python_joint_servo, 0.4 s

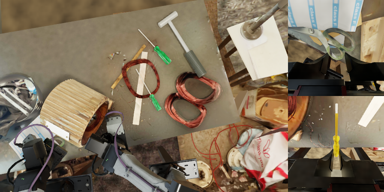R joints 57 88 49 -43 11 53, 143 -19 42, 24 2 -97, 6 -100 0, 18. L joints 5 51 22 -43 -12 -34, 141 259 26, 28 24 -93, 65 -76 0, 58. Camera 219 -134 923, 14 -1 -99, -14 -99 0
right.servo_j([0.998, 1.534, 0.863, -0.748, 0.196, 0.919])
right.gripper.move(0.018)
left.servo_j([0.091, 0.888, 0.378, -0.749, -0.209, -0.587])
left.gripper.move(0.058)

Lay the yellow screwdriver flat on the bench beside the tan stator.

right.servo_j([0.998, 1.592, 0.829, -0.666, 0.209, 0.936])
right.gripper.move(0.000)
left.servo_j([0.091, 0.888, 0.375, -0.747, -0.214, -0.591])
left.gripper.move(0.018)
